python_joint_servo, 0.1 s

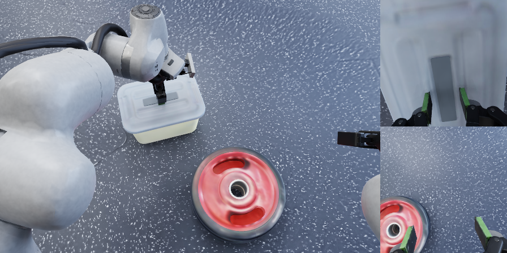R joints -3 -64 -7 -161 -3 127 -5, 351 -358 389, 50 0 -87, 0 -100 0, 88. L joints -19 18 4 -110 -1 127 59, 595 139 174, 0 0 -100, -95 -30 0, 46. Camera 53 14 957, 48 2 -88, 4 -100 0
right.servo_j([-0.046, -1.116, -0.123, -2.811, -0.060, 2.221, -0.087])
right.gripper.move(0.088)
left.servo_j([-0.333, 0.311, 0.066, -1.911, -0.024, 2.223, 1.028])
left.gripper.move(0.046)

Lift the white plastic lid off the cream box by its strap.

left.servo_j([-0.330, 0.326, 0.064, -1.919, -0.028, 2.248, 1.032])
left.gripper.move(0.042)
